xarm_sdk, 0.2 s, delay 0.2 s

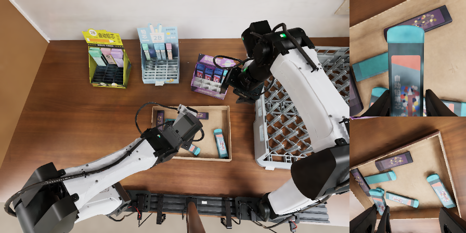R 338 -115 202, 4 29 -96, -39 -88 -28, 60. L 253 42 90, 52 -13 -84, -37 -93 -8, 30. Camera 40 10 750, 37 9 -93, 5 -100 -7
right.set_servo_cartesian([337.6, -114.9, 202.3, -163.7, 4.3, -22.5])
right.set_gripper_position(552)
left.set_servo_cartesian([252.7, 42.0, 89.9, -174.4, -32.2, -24.8])
left.set_gripper_position(271)

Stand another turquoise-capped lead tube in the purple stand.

right.set_servo_cartesian([324.4, -76.4, 191.1, -159.5, 11.8, -23.1])
right.set_gripper_position(560)
left.set_servo_cartesian([265.0, 12.3, 120.4, -158.8, -47.2, -41.2])
left.set_gripper_position(172)
